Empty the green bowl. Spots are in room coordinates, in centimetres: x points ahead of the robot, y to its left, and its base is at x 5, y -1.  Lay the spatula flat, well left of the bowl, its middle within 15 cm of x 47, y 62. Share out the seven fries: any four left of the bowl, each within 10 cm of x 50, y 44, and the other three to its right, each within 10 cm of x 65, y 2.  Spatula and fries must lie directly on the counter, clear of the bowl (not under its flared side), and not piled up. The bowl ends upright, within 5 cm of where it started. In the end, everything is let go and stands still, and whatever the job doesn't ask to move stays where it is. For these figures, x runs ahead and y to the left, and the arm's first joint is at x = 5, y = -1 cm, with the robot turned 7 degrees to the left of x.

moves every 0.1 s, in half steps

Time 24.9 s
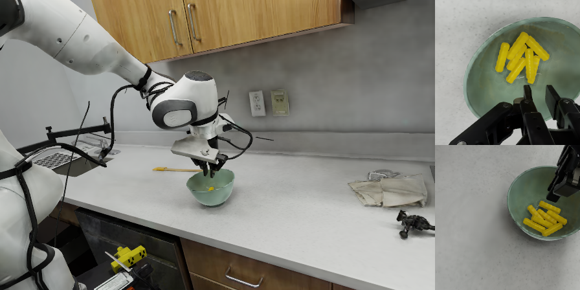C520 R476599442488594533410476537022e404476358

R502500506
R499504502
R499506502
R499506502
R499506502
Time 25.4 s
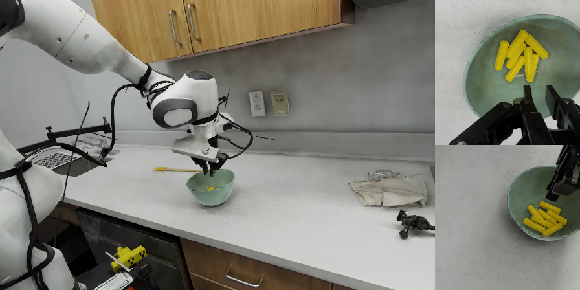C520 R476598442488593534410475536022e404476358

R501506502
R501504502
hold
hold
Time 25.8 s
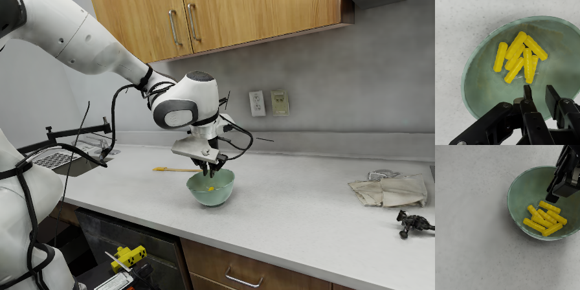C520 R476599442487593534410474536022e405476358

hold
R504498501
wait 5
R494524508492504486508
R488544516487508474508
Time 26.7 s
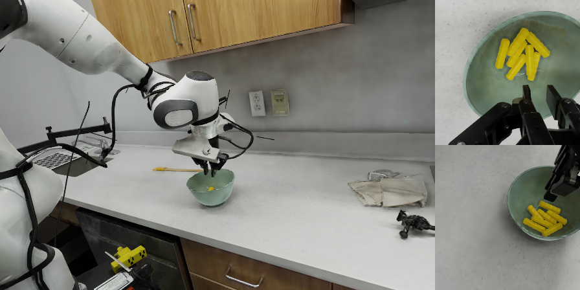C520 R477599443490594534410477537027e405476358

R481546513487508474506
R472554513489508482500
R481550505491506488500
R490548501491508490500
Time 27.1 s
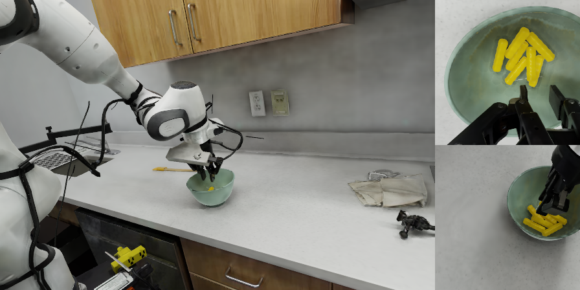C520 R474605447500596529409488539030e408477360

R494544502494506493500
R494536502497506495500
R494530502
R494526502
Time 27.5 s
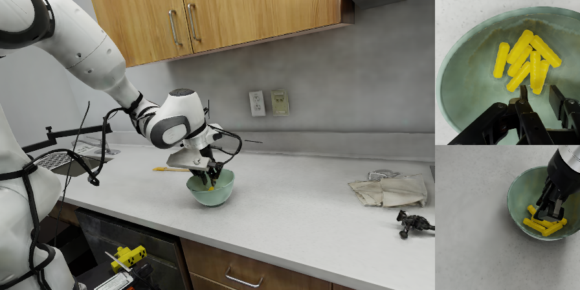C520 R474610447502596528409491540030e413478360

R494524500
R494524500
R496524499
R495522497
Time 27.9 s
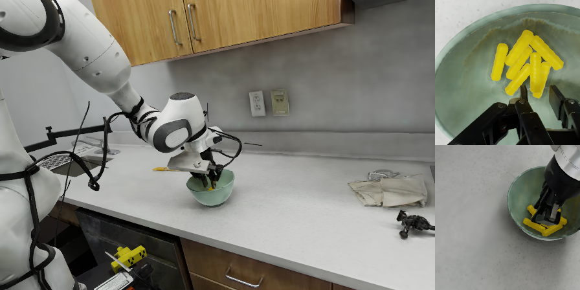C520 R474613449503596528409491540030e416479360

R497516495
R497510495
R497506495
R498502494
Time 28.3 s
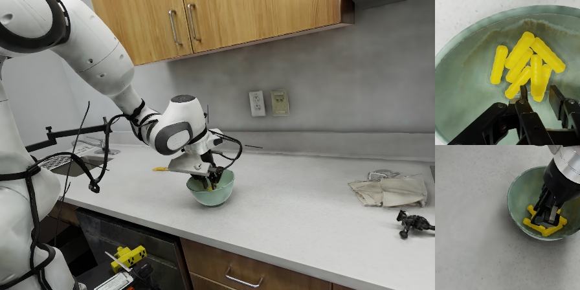C520 R474614449503596528409491541030e418479361

R497502495
R496502493
R498502492
R498502492
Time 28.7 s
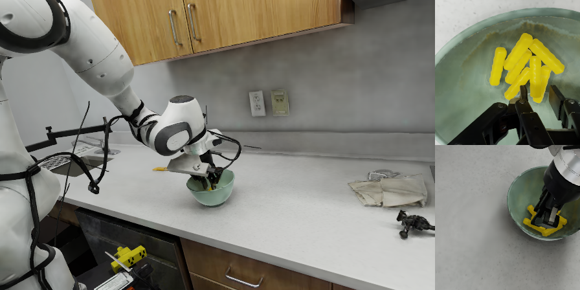C520 R474615449503596527410491542030e418479361

R500500494
R501498496
R501496498
R501496498
R501496498
R501496498
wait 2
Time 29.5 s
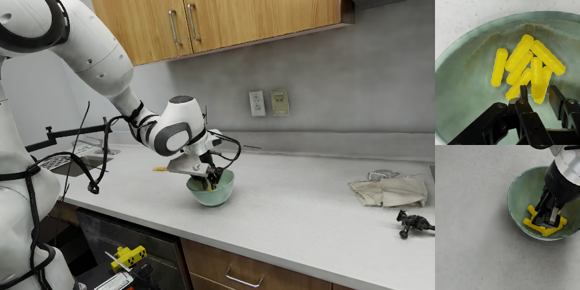C520 R474615448504596527410492542030e418479361

hold
hold
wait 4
R499506502
R499512504
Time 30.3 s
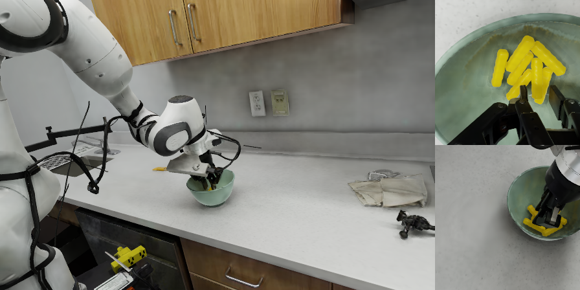C520 R474615448504596527410492542030e418479360

R499516504
R500518508
R499518511
R499516513
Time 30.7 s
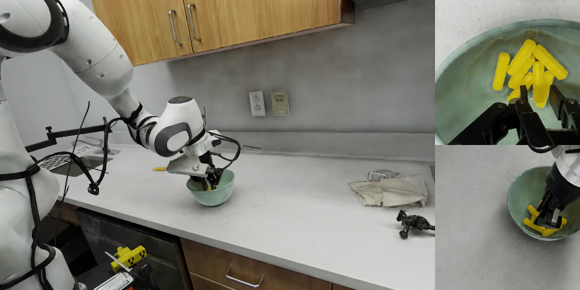C520 R474615447505597526410493542030e418479361

R499514513
R501512512
R501510512503500503470
R501510512503500503470
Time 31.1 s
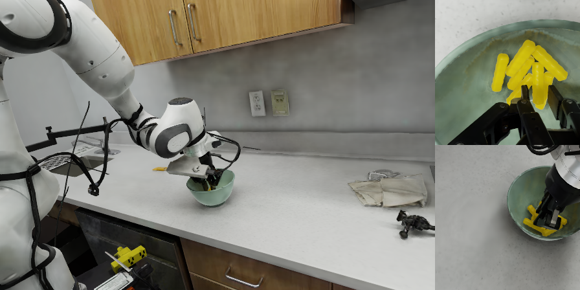C520 R473617447504596526410492542022e419480361

R501506510502500501473
R503502510502500501483
R504498507502500501488
R502498506501500502488
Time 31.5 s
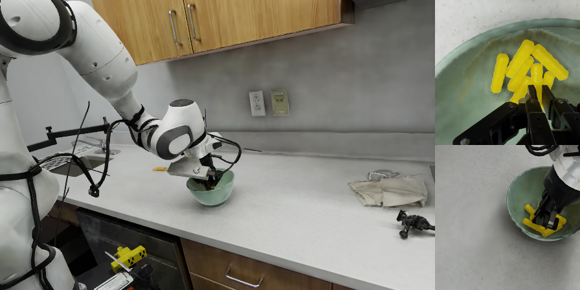C520 R474617448504596527410492542012e421480361

R501498504500500500488
hold
hold
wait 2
R498478492496500501490
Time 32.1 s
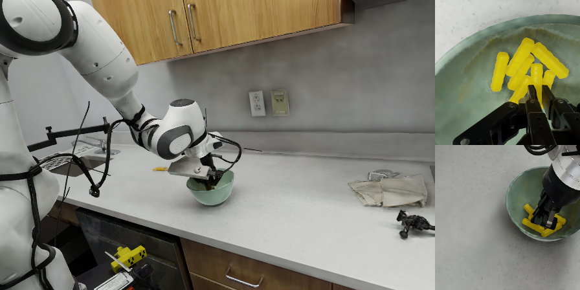C520 R474617449504596527410491542012e420480361

R498456486494500500490
R498420476485500500490
R499390465479498499490
R501370456474498496490
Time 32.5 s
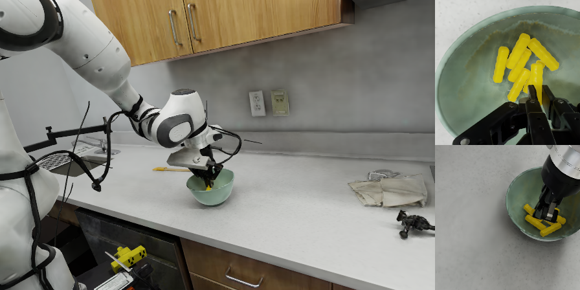C520 R474609448502598521410492543012e414478360

R502362452470498495490
R500398459478498495490
R498438468485500498490
R497474474492502500490
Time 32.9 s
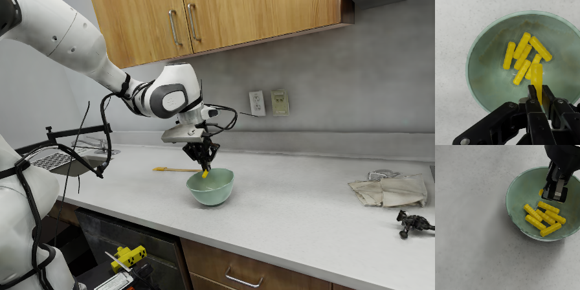C520 R475595445504599512409499541012e401476359

R496496478
R498500484
R498500486
R497498490
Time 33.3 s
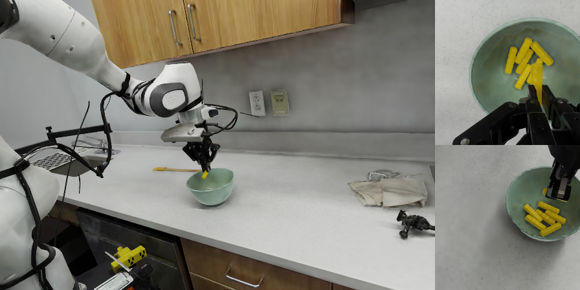C520 R475595443503599510409498542012e400476359

R497498495
R495496497
R496496499
R496496501
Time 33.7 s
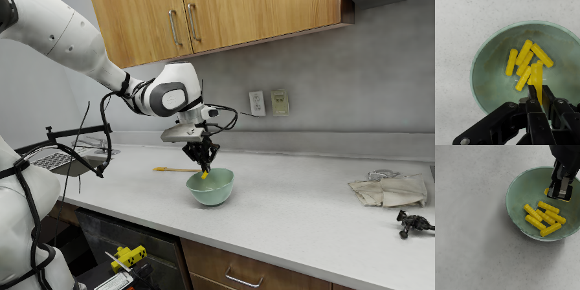C520 R475595442503599510409499543012e400476359

hold
hold
hold
hold
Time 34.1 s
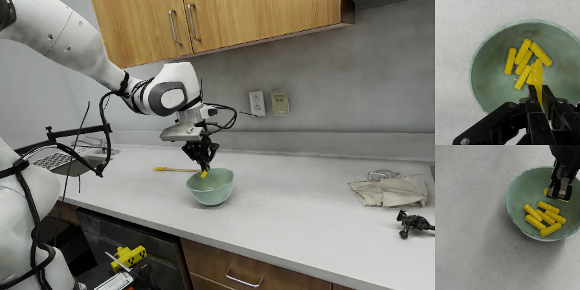C520 R474594442503599510410499543012e399476359

R499504498
R499504498
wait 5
R486500526498502501490
R472500553496504501490
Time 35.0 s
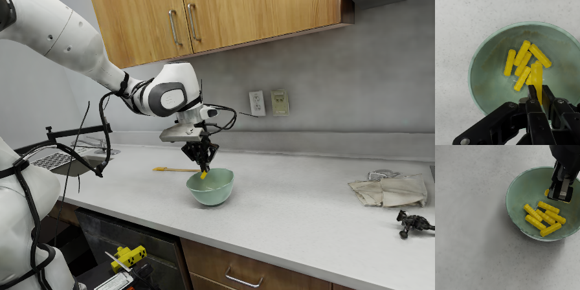C520 R473594443503599510410499543012e399476359

R469498564494506502490
R465498579493510504490
R463498590491512506490
R462500599490514509490
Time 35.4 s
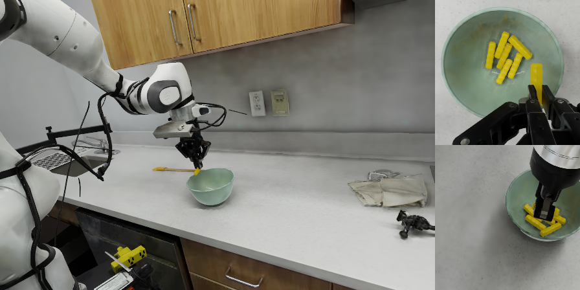C520 R467594452504600506411501545012e402476360

R472504584492512508490
R473510586492512510490
R471514588492514510490
R465518596490514511490
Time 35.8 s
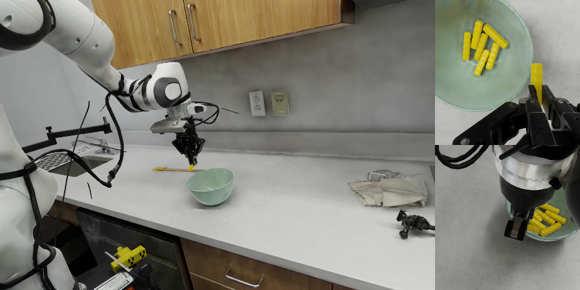C520 R461594462501600502413500548012e412478363

R472516584492512508490
R472524584492514508490
R474534583489516507490
R471540588487518507490
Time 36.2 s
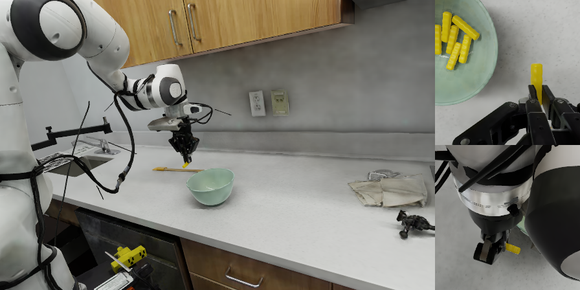C520 R455595471498600500414498551012e420482367

R478538574489514507490
R476544576487516507490
R479548578487516505490
R475552585485518504490
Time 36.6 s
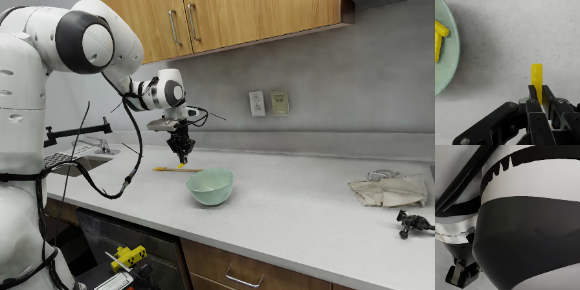C520 R448599481493600495417497556012e428488375

R482548573486516504490
R480558573486514504490
R483566570486514502490
R485570570488514501490
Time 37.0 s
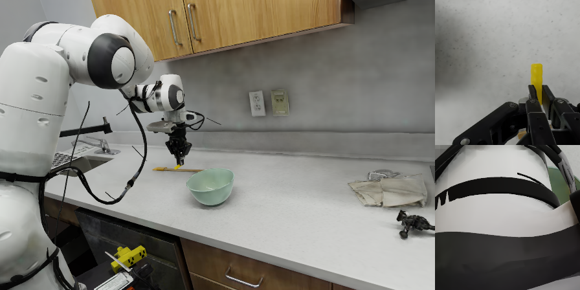C520 R443604489490599492420497559012e433495383

R487566563487514499490
R498568546491512496490
R508566531493510496490
R515562519492508494490
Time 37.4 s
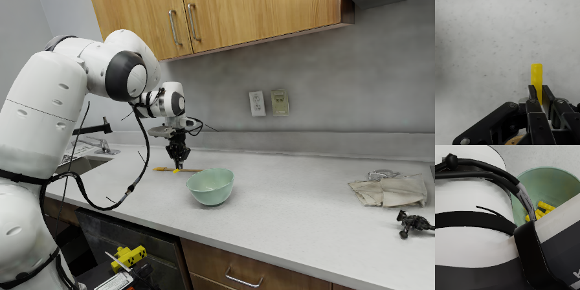C520 R439611495487599489422496562012e435502391

R518558514494506493490
R516552514496506493490
R514544515496506493490
R513542517498506492490
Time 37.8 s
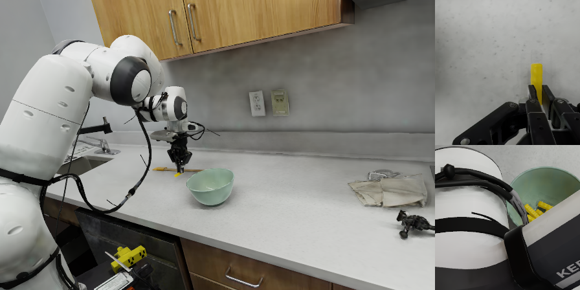C520 R440615495486598488422497562012e436505392

R513542517498506492490
R513544517498506492490
R514546515497506490490
R514542515497506490518
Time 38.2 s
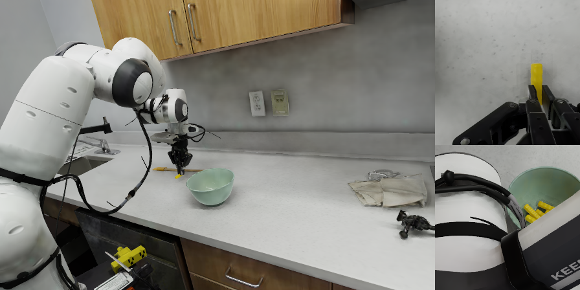C520 R440618495486598487422497562012e437506393

R514536515498506492518
R512532515500506492518
R514528515500506492510
R514528515498506492500
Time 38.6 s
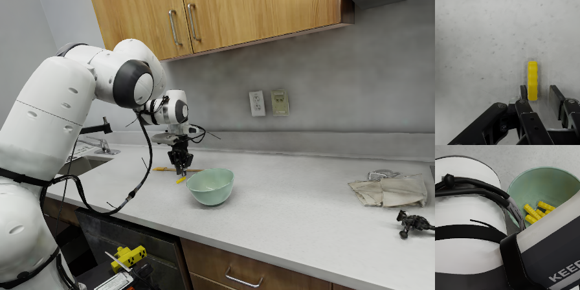C520 R440619496486598488422497562030e437506394

R514528513498506492500
R509526512498504492500
R505518511
R502508508
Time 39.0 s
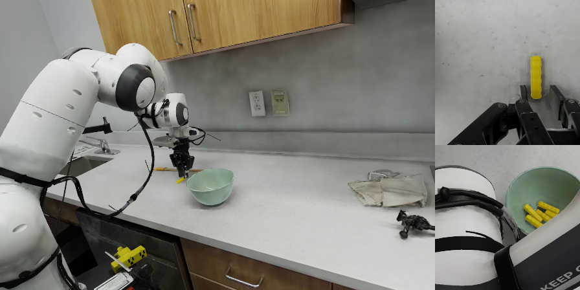C520 R441622497489599487423500564030e437508395

R501500504
R502494499
R503494497
R501496496
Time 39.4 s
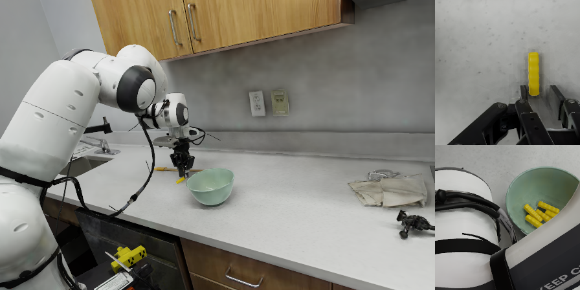C520 R441622498490599487423500564030e437509396

R500496494
R500498492
R500498492
R500498492
R500498492
R500498492
R500498492
R500498492
R500498492
R498498494
R498496494
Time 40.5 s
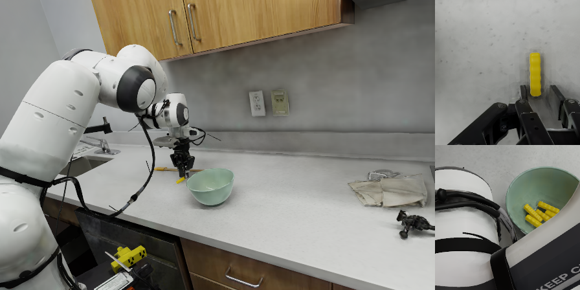C520 R441622498490599487423500564030e437509396

R499496496
R499496498
hold
hold
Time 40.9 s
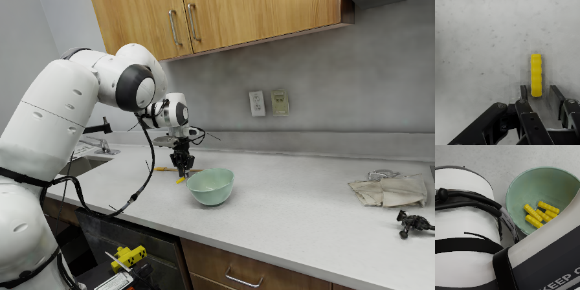C520 R442622497490599487423501564030e437509396

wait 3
R498468501502502499500
R500436500506504498500
R514402476513508493500
R526380450519514487500
